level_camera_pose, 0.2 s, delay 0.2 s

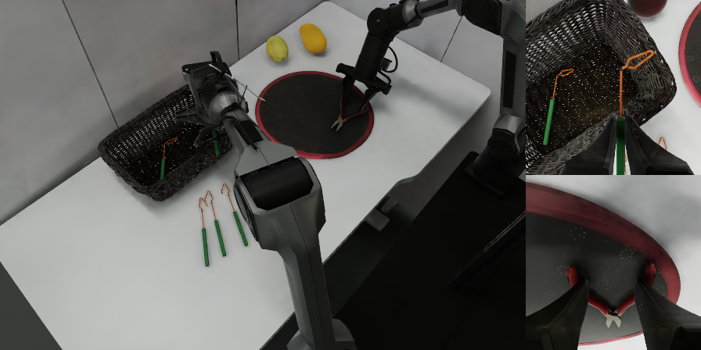R 242 817 762, -19 94 -28, 81 -1 -58, 44. L -103 693 588, -9 91 40, 98 1 20, 7. Camera 839, 1 84 55, 100 -1 0
R560704440481594472581499442044 L474673397491591540598501520007

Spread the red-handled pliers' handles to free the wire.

R560704440481594472581499442047 L457675397496590543599499512000
